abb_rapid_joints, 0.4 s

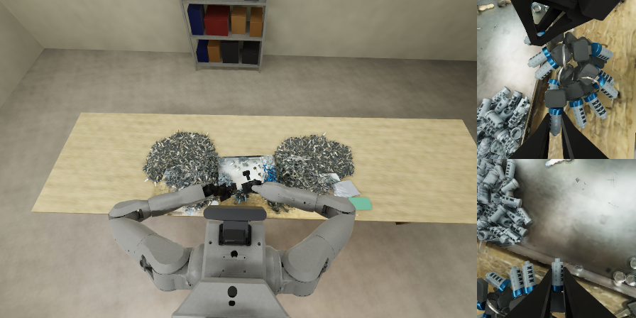R joints -52 -47 88 114 -112 -29 -53, 453 -46 71, 29 25 -92, 37 -92 -13, 12. L joints 46 56 -86 -116 43 35 11, 403 49 73, 16 -59 -79, -96 -27 1, 12. Camera 43 -13 1327, 44 2 -90, 4 -100 0
T_ROB_R: MoveAbsJ [-52.2,-47.4,88.5,114.3,-112.4,-28.6,-53.4], vmax, fine, tool0;
T_ROB_R: g_MoveTo 12.1;
T_ROB_L: MoveAbsJ [46.1,56.1,-86.0,-116.2,43.0,34.7,11.4], vmax, fine, tool0;
T_ROB_L: g_MoveTo 12.3;

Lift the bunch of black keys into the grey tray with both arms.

T_ROB_R: MoveAbsJ [-56.3,-47.3,88.5,106.7,-112.3,-32.4,-46.2], vmax, fine, tool0;
T_ROB_R: g_MoveTo 0.0;
T_ROB_L: MoveAbsJ [49.8,49.8,-84.8,-107.7,43.3,34.9,15.5], vmax, fine, tool0;
T_ROB_L: g_MoveTo 0.0;
